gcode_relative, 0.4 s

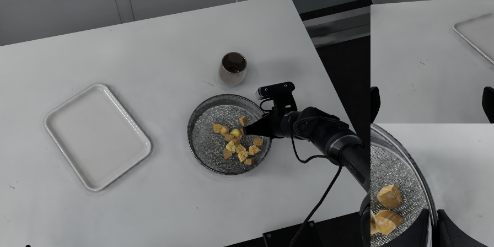R 352 -313 50, 42 7 -91, 0 -100 -8, 6. L 172 300 129, 90 5 -43, 2 -100 -8, 100. Camera 114 -47 765, 37 -9 -93, -23 -97 0

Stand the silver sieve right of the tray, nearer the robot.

T1 G91 G1 X-0.6 Y0.1 Z-5.1 A0.1 B-0.3 C0.2 S0.0
